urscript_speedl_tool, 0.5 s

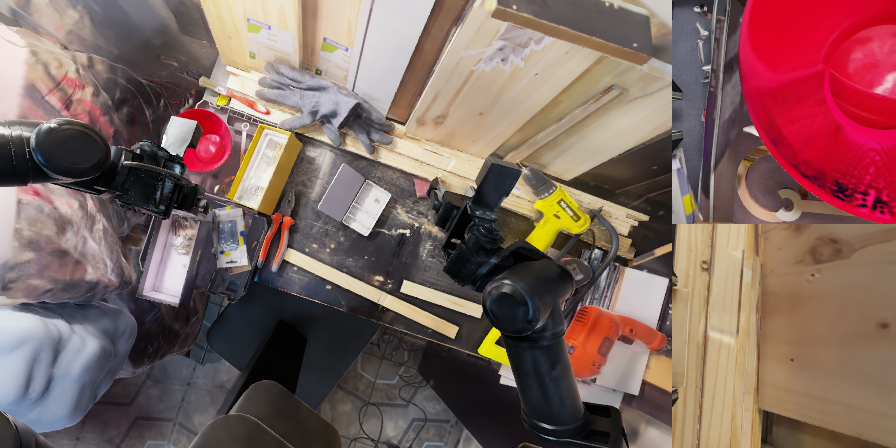R 244 635 80, 16 80 58, 96 0 -28, 64. L -293 665 39, -4 98 -17, 97 0 -23, 20. Camera 718, 1 100 1, 100 -1 0

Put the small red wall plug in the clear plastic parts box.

speedl(in_tool([0.000, 0.000, 0.000, 0.00, 0.00, 0.00]), a=5) # right
rq_move(127) # right
speedl(in_tool([0.006, 0.000, 0.020, 0.00, 0.02, -0.01]), a=5) # left
rq_move(211) # left
